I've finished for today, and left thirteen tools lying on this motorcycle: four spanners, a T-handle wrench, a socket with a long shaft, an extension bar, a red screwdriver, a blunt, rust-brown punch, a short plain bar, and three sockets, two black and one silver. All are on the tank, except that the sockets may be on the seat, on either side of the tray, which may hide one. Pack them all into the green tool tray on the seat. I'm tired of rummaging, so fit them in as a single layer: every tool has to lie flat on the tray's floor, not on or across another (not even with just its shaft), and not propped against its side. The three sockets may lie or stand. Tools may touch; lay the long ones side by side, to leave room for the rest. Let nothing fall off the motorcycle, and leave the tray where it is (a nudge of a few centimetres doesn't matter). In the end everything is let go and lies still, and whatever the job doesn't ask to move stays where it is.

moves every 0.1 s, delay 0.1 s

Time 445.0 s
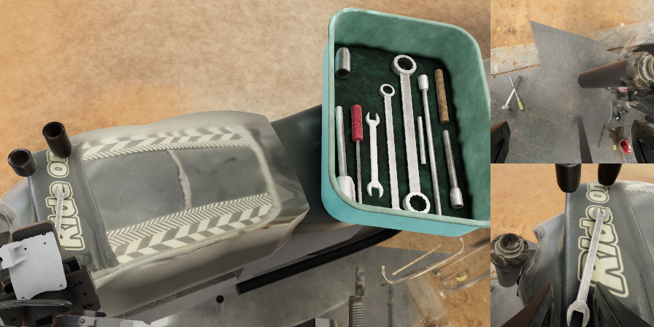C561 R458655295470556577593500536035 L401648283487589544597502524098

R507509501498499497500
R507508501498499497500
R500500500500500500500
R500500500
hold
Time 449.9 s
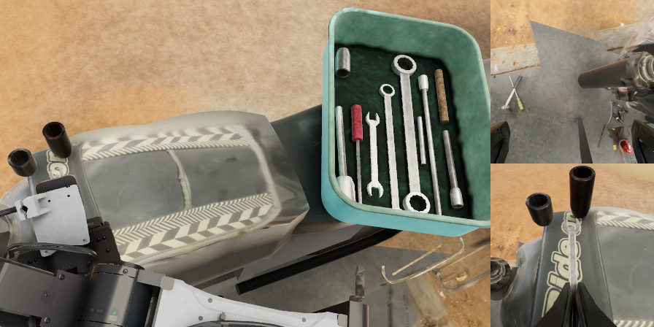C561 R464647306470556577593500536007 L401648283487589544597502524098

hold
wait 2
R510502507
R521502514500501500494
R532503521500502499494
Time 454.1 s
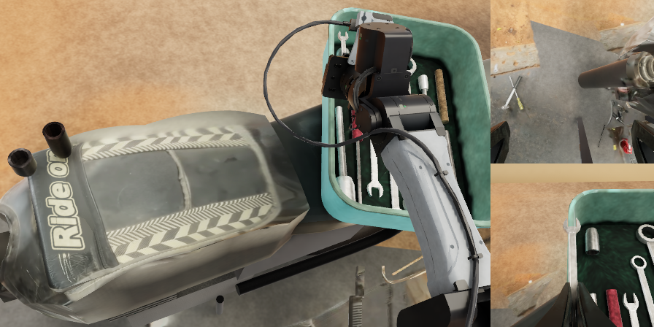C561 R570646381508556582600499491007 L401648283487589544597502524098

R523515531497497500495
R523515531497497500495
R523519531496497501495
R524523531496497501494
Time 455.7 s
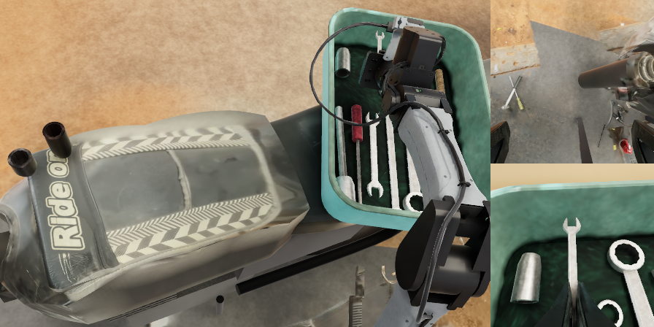C561 R597668402514554583599499484007 L401648283487589544597502524098

R494543503494496502494
R494542502494496502494
R494543502493496502494
R494543502493496502494
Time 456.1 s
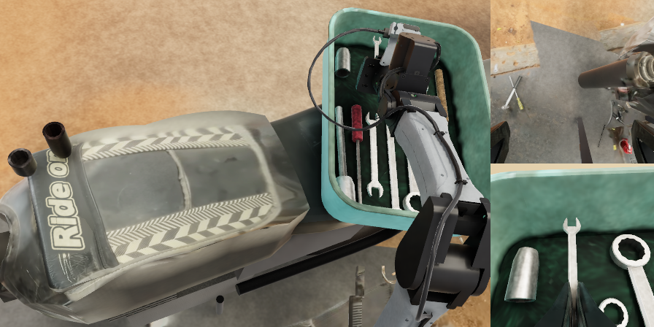C561 R597672402514554583599499484007 L401648283487589544597502524098

R494543502494496502494
R494543502494496502494
R494541501493496502494
R494538501493496502494
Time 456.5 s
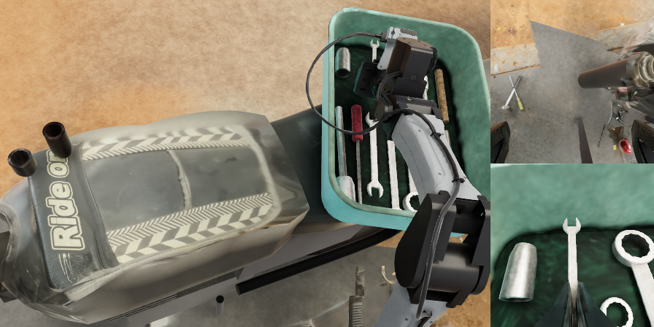C561 R597675403514554583599499484007 L401648283487589544597502524098

R494534501494496502494
R494533501494496502494
R494533502494496502494
R494533502494496502494
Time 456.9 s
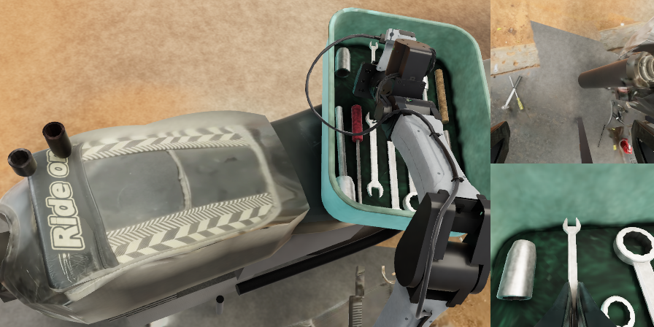C561 R597676403514555583599499484007 L401648283487589544597502524098

R495529501495497502494
R497517500497498501494
R498504500
R499498501
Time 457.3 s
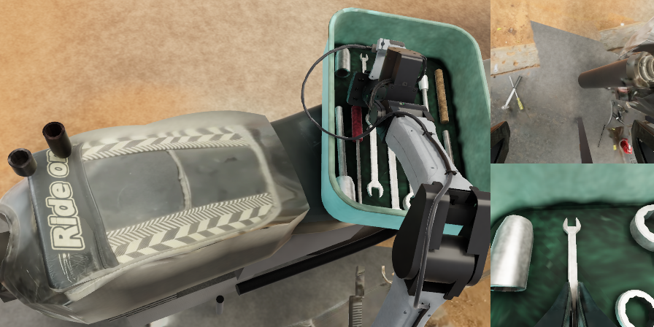C561 R595684403511559580599499487007 L401648283487589544597502524098

R500498500
hold
hold
R500499500500500500514
R500498500500500500514
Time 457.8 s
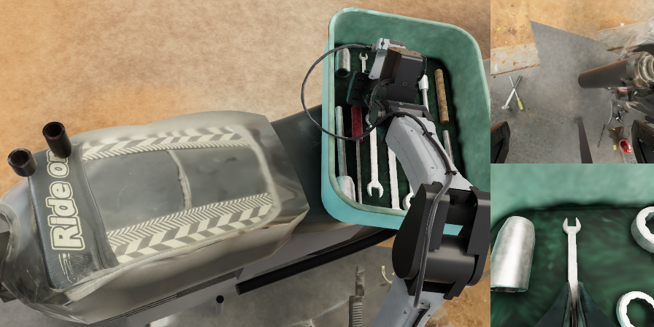C561 R595684403510559580599499487008 L401648283487589544597502524098

R500498500500500500510
hold
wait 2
R500486499
R500475497
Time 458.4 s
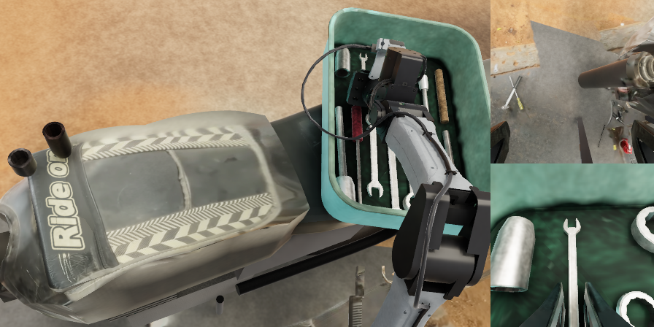C561 R595684402510560580599499487019 L401648283487589544597502524098

R500451497
R500430498505500499500
R500411499508497499500
R500422500510497499500
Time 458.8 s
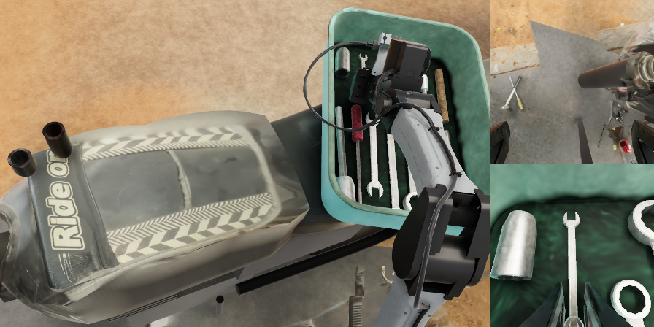C561 R595679400510566575599499488019 L401648283487589544597502524098

R499420499511495499500
R494425493507493499514
R489419490506491499514
R476420487508489499516
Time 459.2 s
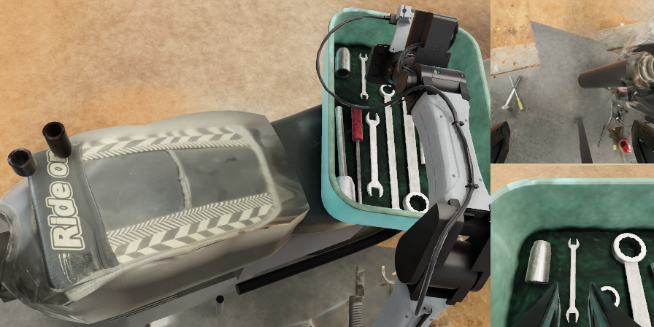C561 R595660399506564577600500492030 L401648283487589544597502524098

R466429483508488499509
R459450479506488500514
R452456479506487500510
R451459478507488500505
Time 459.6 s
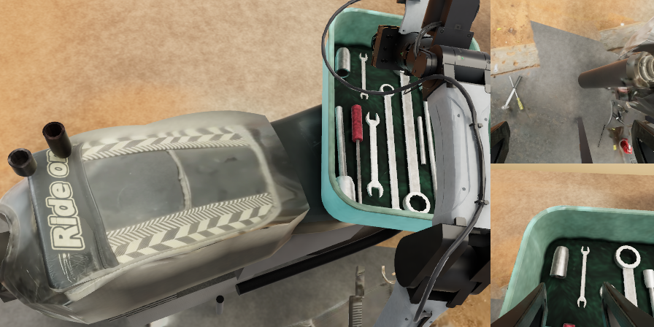C561 R588646394499562578600500502049 L401648283487589544597502524098

R452467476506488500500
R453476475504489500500
R455483476503489500500
R454488476502488500500
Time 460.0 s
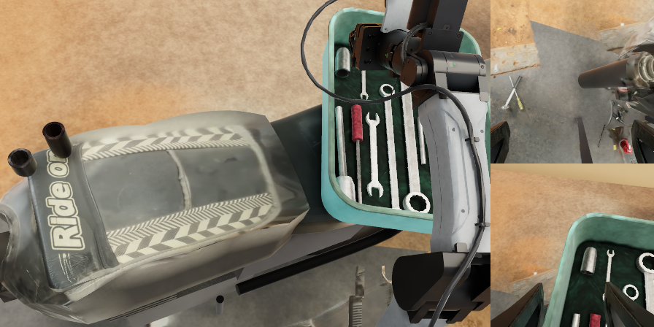C561 R574638388490559580599500513051 L401648283487589544597502524098

R454490476502488501500
R455488477503488501500
R454486476504488501500
R454486475504488501500
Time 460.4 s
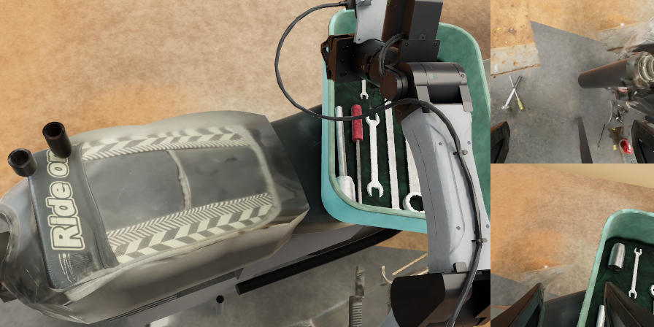C561 R561638381480560578597500525051 L401648283487589544597502524098

R455488475503488501500
R456488476503488501500
R456489476503488501500
R456489476503488501500
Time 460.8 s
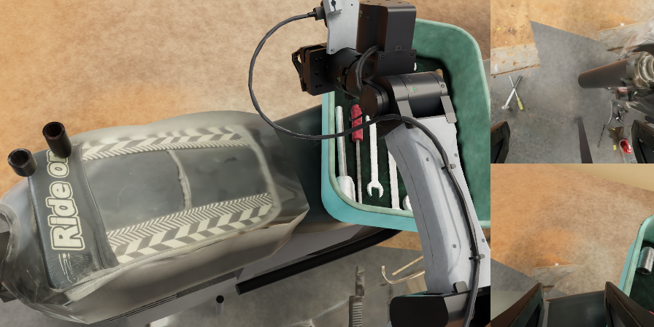C561 R548638375471559575593500536051 L401648283487589544597502524098

R456489475503488501500
R456488474504488501500
R458489475503489501500
R458489474503489501500
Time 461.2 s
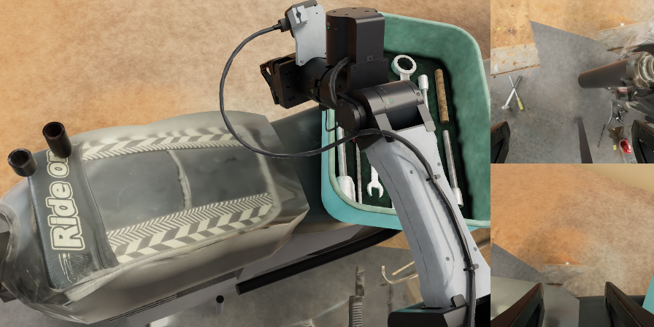C561 R534637368462559571588500547051 L401648283487589544597502524098

R458490475503489501500
R459490475503489501500
R460489475503490502500
R460490475503490502500
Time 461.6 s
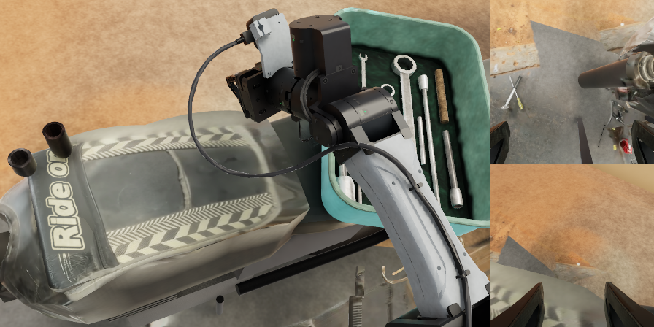C561 R521637362453558566582500558051 L401648283487589544597502524098

R461490475502490502500
R461491475502491501500
R460491476502491502500
R460491478502492502500
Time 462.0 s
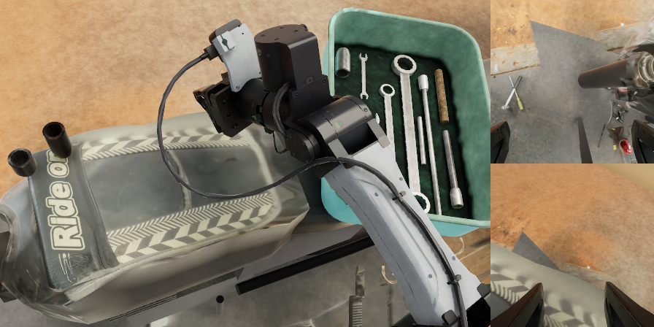C561 R508637354445558561574500567051 L401648283487589544597502524098

R459491480502492502500
R458491482502493502500
R458492484501494502500
R458493483501495502500
